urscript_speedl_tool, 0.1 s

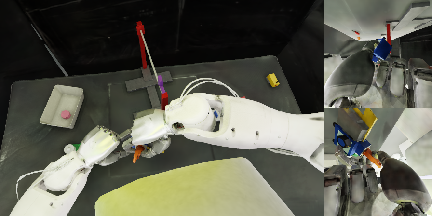R -68 617 140, -26 93 -26, 91 14 -39, 12, tips -45 -86 194, -43 -105 195, -27 -77 97, -7 -79 92, 11 -86 82. L -97 672 195, 62 67 40, 22 -64 74, 42, tips -51 68 197, -52 122 197, -27 78 98, -5 80 93, 13 86 84. Camera 800, 0 91 42, 100 0 0

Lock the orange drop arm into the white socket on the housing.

speedl(in_tool([-0.001, -0.003, 0.001, -0.08, -0.01, -0.07]), a=5) # right
rq_move(255) # right
set_thumb([0.000, 0.000, 0.000]) # right
set_index([0.000, 0.000, 0.000]) # right
set_middle([0.000, 0.000, 0.000]) # right
set_ring([0.000, 0.000, 0.000]) # right
set_little([0.000, 0.000, 0.000]) # right
speedl(in_tool([0.002, 0.008, -0.002, 0.07, -0.02, 0.11]), a=5) # left
rq_move(255) # left
set_thumb([0.000, 0.000, 0.000]) # left
set_index([0.000, 0.000, 0.000]) # left
set_middle([0.000, 0.000, 0.000]) # left
set_ring([0.000, 0.000, 0.000]) # left
set_little([0.000, 0.000, 0.000]) # left
